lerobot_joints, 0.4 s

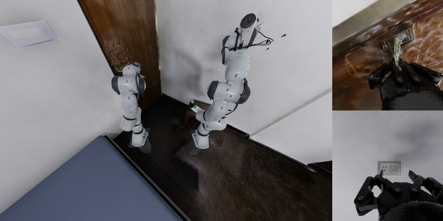R joints -32 -19 7 -97 -14 147 15, 561 -610 886, 78 -52 -35, 55 83 0, 88. L joints 78 -15 -67 -129 111 134 -27, 618 580 525, 57 82 1, 32 -23 92, 18. Camera -457 5 1114, 62 4 -79, 4 -100 -2
{"right_j1.pos": -31.6, "right_j2.pos": -18.6, "right_j3.pos": 7.1, "right_j4.pos": -96.5, "right_j5.pos": -14.1, "right_j6.pos": 146.8, "right_j7.pos": 14.8, "right_grip.pos": 100, "left_j1.pos": 77.8, "left_j2.pos": -14.6, "left_j3.pos": -66.8, "left_j4.pos": -129.1, "left_j5.pos": 111.4, "left_j6.pos": 134.3, "left_j7.pos": -27.1, "left_grip.pos": 21}

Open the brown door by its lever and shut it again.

{"right_j1.pos": -31.6, "right_j2.pos": -18.6, "right_j3.pos": 7.1, "right_j4.pos": -96.5, "right_j5.pos": -14.1, "right_j6.pos": 146.8, "right_j7.pos": 14.8, "right_grip.pos": 100, "left_j1.pos": 75.6, "left_j2.pos": -15.0, "left_j3.pos": -64.0, "left_j4.pos": -127.6, "left_j5.pos": 110.2, "left_j6.pos": 136.0, "left_j7.pos": -39.7, "left_grip.pos": 0}
